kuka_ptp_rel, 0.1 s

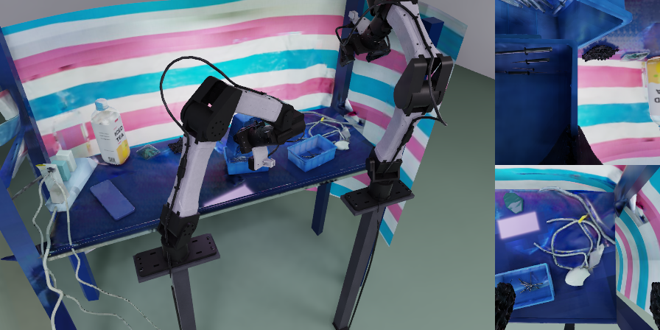R joints -13 76 99 -83 -7 -11, 277 -350 311, 51 2 -86, 0 -100 -2, 94. L joints -68 113 81 -63 -60 89, 271 43 122, 79 36 -50, -39 92 6, 2. Camera -679 386 842, 72 -29 -63, -37 -93 1

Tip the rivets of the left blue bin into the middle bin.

L: PTP_REL {A1 -0.96, A2 0.39, A3 -1.38, A4 0.75, A5 -2.73, A6 -0.85}
L: GRIP(0.0)
